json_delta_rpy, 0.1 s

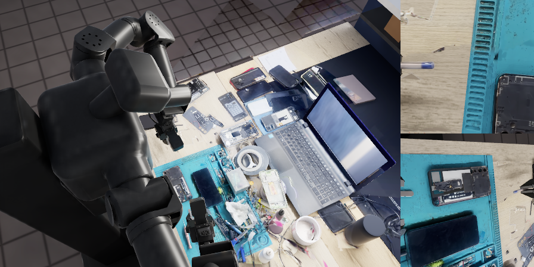R 149 -198 135, 12 66 -74, 98 -18 0, 32. L 181 172 48, 2 1 -100, -100 -6 -2, 7. Camera 33 -476 1231, 21 46 -87, 91 -41 0

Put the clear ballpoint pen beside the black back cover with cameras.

{"right": {"position": {"x": -0.1, "y": 1.4, "z": -0.1}, "rotation": {"roll": 0.2, "pitch": 0.0, "yaw": 0.0}, "grip": 0.32}, "left": {"position": {"x": -15.8, "y": 3.8, "z": -1.4}, "rotation": {"roll": 0.1, "pitch": -0.3, "yaw": -0.5}, "grip": 0.00}}
